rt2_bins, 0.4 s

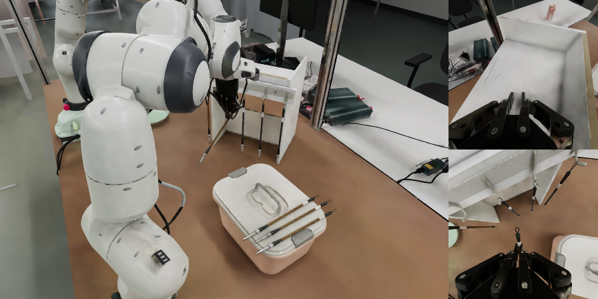R 444 -96 282, 12 12 -98, 28 -96 -9, 7. L 630 93 333, 42 -30 -86, -56 -83 1, 23. Camera -12 -938 878, 36 70 -62, 89 -46 -1

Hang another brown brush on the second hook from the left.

0 128 158 126 140 79 151 255 128 128 128 128 128 128 188
